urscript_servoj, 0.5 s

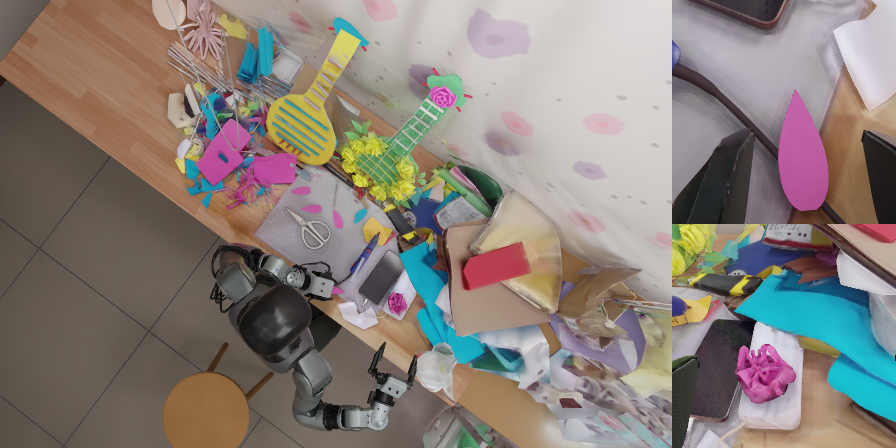R joints 19 -20 -63 -37 35 38 70, 175 -274 185, 88 40 -26, 40 -91 -6, 82. L joints -15 29 -43 -51 -41 69 18, 144 -40 40, 35 -67 -66, -85 -52 8, 43. Camera 219 21 1373, 5 6 -100, 74 -67 0
servoj([0.3287, -0.3471, -1.1040, -0.6384, 0.6114, 0.6606, 1.2255]) # right
rq_move(0) # right
servoj([-0.2687, 0.5145, -0.7559, -0.8853, -0.7124, 1.2100, 0.3078]) # left
rq_move(120) # left

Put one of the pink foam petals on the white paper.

servoj([-0.3178, 0.3579, -0.7199, -0.8525, -0.9682, 1.4781, 0.6606]) # left
rq_move(121) # left
